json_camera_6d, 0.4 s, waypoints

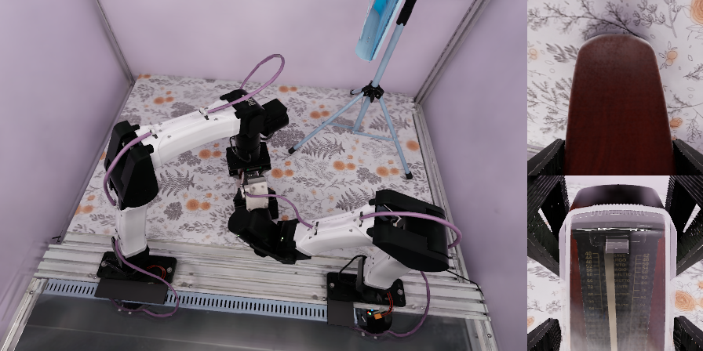R -31 40 798, -19 -64 75, 98 -19 9, 60. L -40 -7 811, -2 51 86, 98 -17 12, 57. Camera 840, 2 -53 -85
{"right": {"position": [-0.031, 0.040, 0.798], "rotation": [-0.080, -0.749, -0.658, 0.978, -0.187, 0.095], "gripper": 0.060}, "left": {"position": [-0.040, -0.007, 0.811], "rotation": [-0.207, -0.845, 0.494, 0.978, -0.169, 0.120], "gripper": 0.057}}

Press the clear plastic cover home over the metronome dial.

{"right": {"position": [-0.032, 0.032, 0.805], "rotation": [-0.098, -0.781, -0.617, 0.975, -0.199, 0.097], "gripper": 0.020}, "left": {"position": [-0.040, -0.004, 0.810], "rotation": [-0.195, -0.837, 0.511, 0.981, -0.158, 0.116], "gripper": 0.048}}
